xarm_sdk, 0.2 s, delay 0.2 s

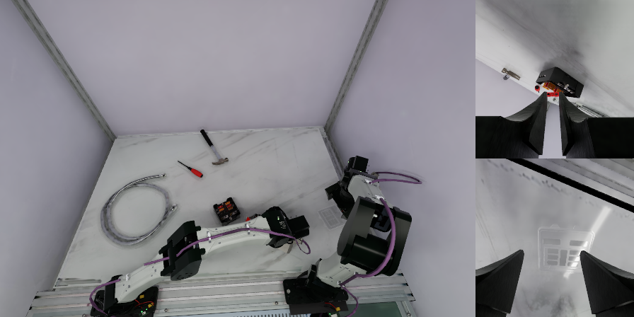R 267 -460 59, 16 -33 -93, -95 -32 -5, 79. L 219 -119 68, 51 11 -86, -78 48 -40, 18. Camera -91 -61 842, 62 -2 -78, -5 -100 -1
right.set_servo_cartesian([267.1, -459.9, 59.2, -176.9, -21.0, -72.4])
right.set_gripper_position(801)
left.set_servo_cartesian([218.9, -119.2, 68.0, -155.0, 19.4, -112.9])
left.set_gripper_position(178)

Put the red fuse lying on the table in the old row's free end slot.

right.set_servo_cartesian([267.0, -459.9, 59.1, -177.0, -21.0, -72.4])
right.set_gripper_position(810)
left.set_servo_cartesian([238.1, -97.8, 89.2, -138.5, 3.9, -77.8])
left.set_gripper_position(0)
